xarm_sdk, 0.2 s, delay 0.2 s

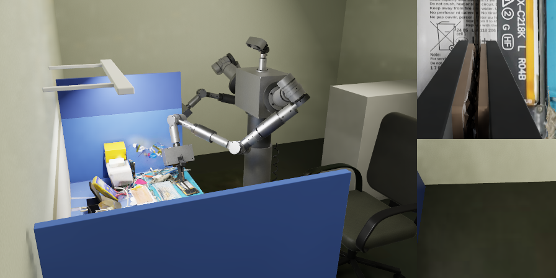R 367 -443 120, 78 0 -63, -2 -100 -2, 78. L 454 156 32, -4 40 -92, 99 14 2, 1. Camera 896 1738 838, -32 -88 -34, -94 34 0
right.set_servo_cartesian([366.5, -443.3, 120.1, -177.9, -51.1, -2.5])
right.set_gripper_position(848)
left.set_servo_cartesian([454.3, 155.8, 31.7, 178.9, -23.6, 98.4])
left.set_gripper_position(8)

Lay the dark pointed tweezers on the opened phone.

right.set_servo_cartesian([366.5, -443.5, 119.9, -177.9, -51.0, -2.6])
left.set_servo_cartesian([454.5, 155.0, 30.5, 179.1, -23.5, 98.8])
left.set_gripper_position(427)
